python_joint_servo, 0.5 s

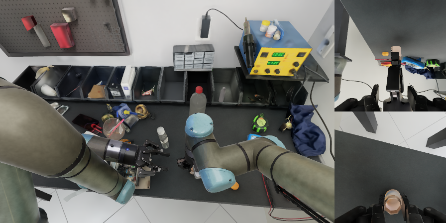R joints 109 -87 129 -133 -91 7, 344 -45 66, -1 0 -100, -22 98 0, 29. L joints 68 -61 146 -225 -153 38, 330 61 151, 0 -95 -31, 100 0 0, 50. Camera 77 -3 761, 63 10 -77, 9 -99 -6
right.servo_j([1.909, -1.511, 2.255, -2.317, -1.583, 0.129])
right.gripper.move(0.029)
left.servo_j([1.190, -1.058, 2.544, -3.922, -2.664, 0.664])
left.gripper.move(0.050)

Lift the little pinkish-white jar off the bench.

right.servo_j([1.925, -1.680, 2.154, -2.046, -1.583, 0.365])
right.gripper.move(0.000)
left.servo_j([1.048, -0.986, 2.505, -4.096, -2.551, 0.499])
